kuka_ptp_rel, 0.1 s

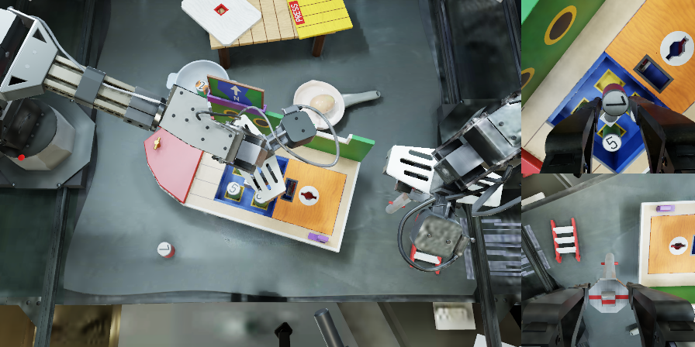R joints 32 -14 19 0 84 -38, -154 -231 218, -1 0 -100, 33 94 -1, 38. L joints -15 19 4 17 53 -52, -77 2 99, 16 -30 -94, -89 -46 0, 27. Camera -313 20 825, 30 -1 -95, 0 -100 1

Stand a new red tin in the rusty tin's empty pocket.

R: GRIP(26.7)
L: PTP_REL {A1 0.01, A2 0.29, A3 0.58, A4 0.22, A5 -0.82, A6 -0.35}
L: GRIP(16.5)
